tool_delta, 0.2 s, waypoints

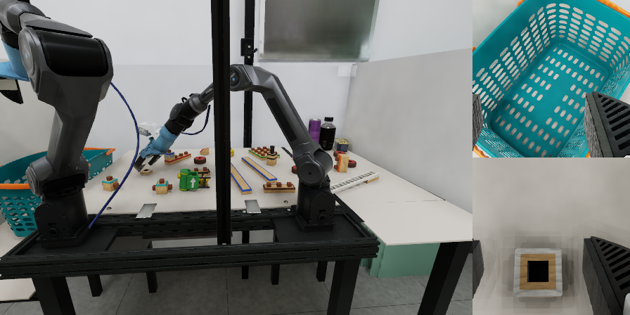R -329 280 784, -65 74 18, 27 1 96, 59. L -538 38 643, -46 67 58, 77 -1 63, 59. Camera 318, 0 31 95, 100 0 0

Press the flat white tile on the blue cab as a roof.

R487501508500498500501 L500500500500500500501
